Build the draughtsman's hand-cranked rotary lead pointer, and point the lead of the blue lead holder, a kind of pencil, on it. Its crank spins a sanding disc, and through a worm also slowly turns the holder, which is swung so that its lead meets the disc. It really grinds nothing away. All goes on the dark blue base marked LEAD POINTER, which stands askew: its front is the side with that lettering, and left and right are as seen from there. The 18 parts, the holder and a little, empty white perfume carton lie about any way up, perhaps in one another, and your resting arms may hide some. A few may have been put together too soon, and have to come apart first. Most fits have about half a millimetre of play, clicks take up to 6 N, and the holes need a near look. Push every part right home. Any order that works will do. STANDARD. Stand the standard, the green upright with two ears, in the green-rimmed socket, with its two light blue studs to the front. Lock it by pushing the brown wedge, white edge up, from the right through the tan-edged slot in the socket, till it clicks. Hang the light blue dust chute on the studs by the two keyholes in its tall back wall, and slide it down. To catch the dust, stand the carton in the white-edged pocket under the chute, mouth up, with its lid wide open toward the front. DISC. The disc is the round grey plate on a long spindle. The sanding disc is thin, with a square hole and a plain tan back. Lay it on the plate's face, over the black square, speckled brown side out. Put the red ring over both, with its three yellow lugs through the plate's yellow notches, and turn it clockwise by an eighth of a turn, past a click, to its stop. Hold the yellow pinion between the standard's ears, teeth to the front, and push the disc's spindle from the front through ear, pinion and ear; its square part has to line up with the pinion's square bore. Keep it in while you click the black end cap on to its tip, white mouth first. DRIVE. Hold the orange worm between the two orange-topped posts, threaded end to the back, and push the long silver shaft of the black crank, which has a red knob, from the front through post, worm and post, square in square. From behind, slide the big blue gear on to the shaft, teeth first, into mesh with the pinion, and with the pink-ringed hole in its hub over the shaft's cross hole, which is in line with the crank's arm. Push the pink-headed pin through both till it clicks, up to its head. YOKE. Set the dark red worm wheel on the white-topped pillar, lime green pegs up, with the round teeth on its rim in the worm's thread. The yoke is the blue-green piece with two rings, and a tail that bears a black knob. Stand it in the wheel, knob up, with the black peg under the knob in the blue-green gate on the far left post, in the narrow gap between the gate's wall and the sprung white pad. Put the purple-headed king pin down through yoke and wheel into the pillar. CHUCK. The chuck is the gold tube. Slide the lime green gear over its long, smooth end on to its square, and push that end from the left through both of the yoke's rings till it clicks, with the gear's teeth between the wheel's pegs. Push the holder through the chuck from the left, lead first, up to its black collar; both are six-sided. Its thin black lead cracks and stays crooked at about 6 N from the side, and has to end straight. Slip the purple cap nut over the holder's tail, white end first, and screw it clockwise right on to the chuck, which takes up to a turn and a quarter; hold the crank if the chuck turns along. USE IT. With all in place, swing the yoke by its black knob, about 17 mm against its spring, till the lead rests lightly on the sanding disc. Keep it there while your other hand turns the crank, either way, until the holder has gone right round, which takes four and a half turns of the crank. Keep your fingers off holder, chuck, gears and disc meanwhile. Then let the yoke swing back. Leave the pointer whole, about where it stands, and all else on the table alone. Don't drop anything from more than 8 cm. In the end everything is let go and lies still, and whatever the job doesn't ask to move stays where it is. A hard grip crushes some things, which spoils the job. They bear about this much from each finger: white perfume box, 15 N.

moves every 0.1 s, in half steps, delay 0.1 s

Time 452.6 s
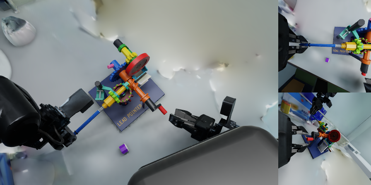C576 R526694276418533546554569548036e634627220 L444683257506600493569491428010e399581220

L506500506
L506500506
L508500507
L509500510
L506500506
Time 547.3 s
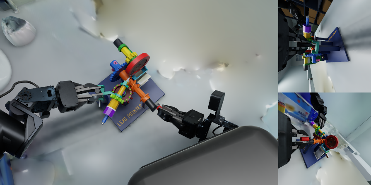C576 R515685278418534546555568548016e626633209 L466679292582550526470500595017e400613204

hold
hold
R494500494
R487500489499500502490
R484500486
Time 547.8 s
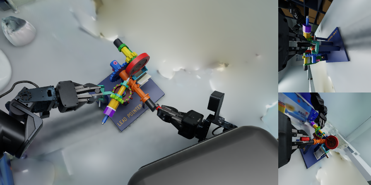C576 R514685278418533546555568548016e625634208 L466679292582550526470500595017e400613204

R486500487
R487504487
R486508487
R484510486
R487510487
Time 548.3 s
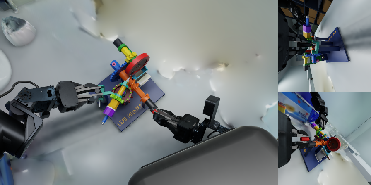C576 R511686275418533547555568548016e623635207 L466679292582550526469500595017e400613204

R489512490
R491516490
R491518490
R492518493
R496518494
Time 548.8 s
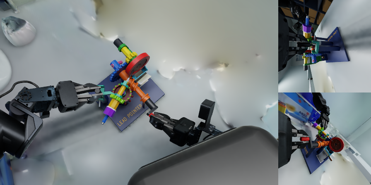C576 R508689273418533547555568548016e620637205 L466679292582550526469500595017e400613204

R497520497
R499522497
R499520497
R502520501
R505520504
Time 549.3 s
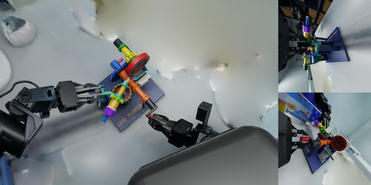C576 R508694272418533547554569548016e618638205 L466679292582550526470500595017e400613204

R507522504
R507520504
R510518508
R513516511
R515516511
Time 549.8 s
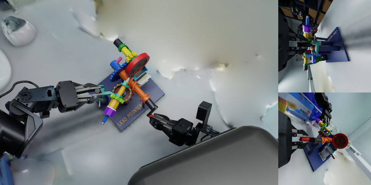C576 R509697273417532546554569548016e618639206 L466679292582550526470500595017e400613204

R515516511
R518512515
R519508517
R521508518
R521506518e503498499
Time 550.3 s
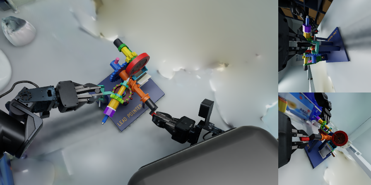C576 R512700276417533546554569548016e618639207 L466679292582550526470500595017e400613204

R521500518e505496498
R521494518
R520492515
R518492515
R515488511
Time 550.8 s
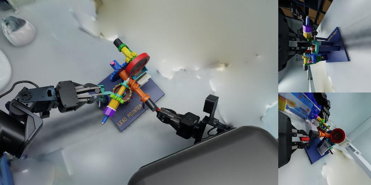C576 R516699279418533546555569548016e620638208 L466679292582550526470500595017e400613204

R513484511
R511482510
R510482508
R508478507
R505476504
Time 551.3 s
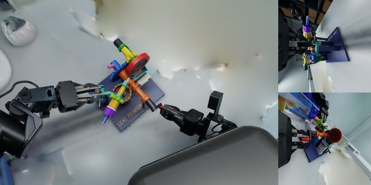C576 R518696281418534546555568548016e622637209 L466679292582550526470500595017e400613204

R503476503
R502476501
R499476497
R495476496
R494476494
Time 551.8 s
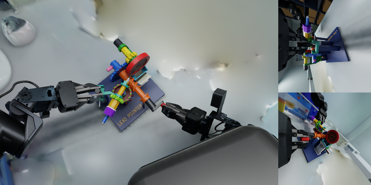C576 R519692282418534547556568548016e624635209 L466679292582550526470500595017e400613204

R494476494
R489478490
R487480487
R484480486
R482480485
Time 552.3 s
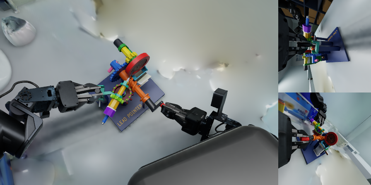C576 R518688281419534547556568548016e625634208 L466679292582550526470500595017e400613204

R481484483
R477486480e487504483
R500500500500500500490
R500500500
hold
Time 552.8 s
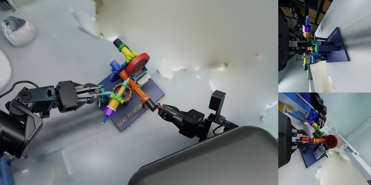C576 R516686279418533547555568548016e624634206 L466679292582550526470500595017e400613204

hold
hold
hold
R494498494
R489496488499498502490
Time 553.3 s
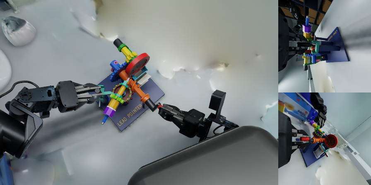C576 R516686279419534547556567548016e624634206 L466679292582550526470500595017e400613204

R486494485497498503490
R488496485
R484498484
R481502481
R479504480
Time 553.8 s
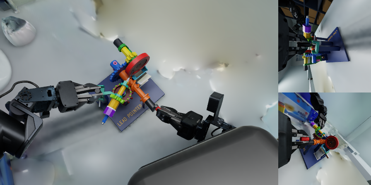C576 R513685277418533547555568548016e623634205 L466679292582550526470500595017e400613204

R484504484
R488508485
R486510485
R484514484
R487512487
